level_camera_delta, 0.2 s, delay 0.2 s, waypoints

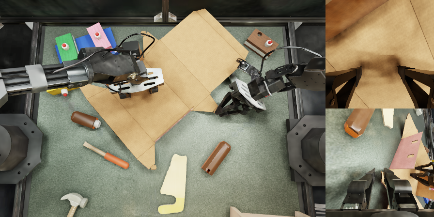R 169 665 106, -69 65 -31, -72 -67 20, 15. L -76 697 175, 1 100 0, 98 -1 19, 58. Camera 712, 0 98 18, 100 0 0

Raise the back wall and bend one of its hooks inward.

R496499504501501501499 L492507504500499502499
